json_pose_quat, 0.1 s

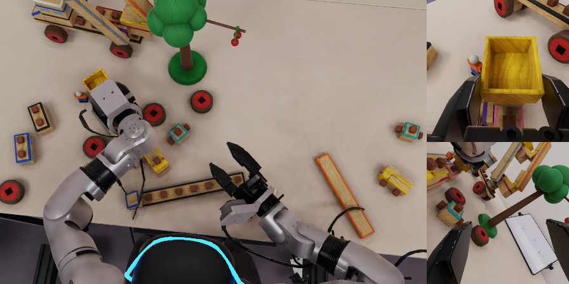R 264 -32 125, 67 74 5, 38 -41 83, 68. L 398 228 76, 67 61 -44, 68 -74 1, 52. Camera 75 -31 917, 27 2 -96, 9 -100 0
{"right": {"position": [0.264, -0.032, 0.125], "rotation": [0.055, 0.425, 0.543, 0.723], "gripper": 0.068}, "left": {"position": [0.398, 0.228, 0.076], "rotation": [0.189, -0.788, -0.311, -0.497], "gripper": 0.052}}

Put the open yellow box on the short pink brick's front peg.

{"right": {"rotation": [0.055, 0.425, 0.542, 0.723], "gripper": 0.069}, "left": {"position": [0.398, 0.228, 0.073], "rotation": [0.178, -0.803, -0.318, -0.472], "gripper": 0.012}}
